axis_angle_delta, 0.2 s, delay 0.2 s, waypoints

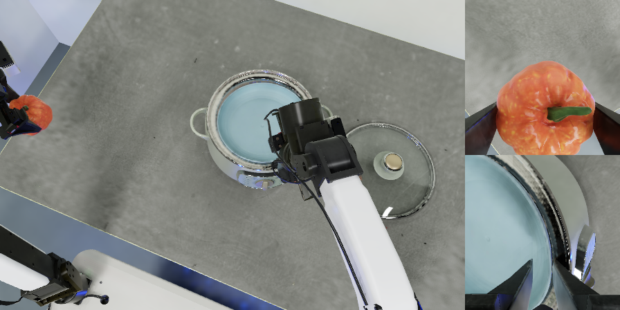R 393 -10 142, 26 24 -94, -70 -62 -35, 17. L 277 493 168, 15 -22 -96, -52 -85 12, 76. Camera 144 -5 802, 31 12 -94, 37 -93 0

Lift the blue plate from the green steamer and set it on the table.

right position: -0.1 -0.1 -0.9; rotation: -0.68 0.73 0.01 0.5; gripper: 0.0
left position: 0.0 0.0 0.0; rotation: -0.86 -0.09 0.50 0.2; gripper: 5.5
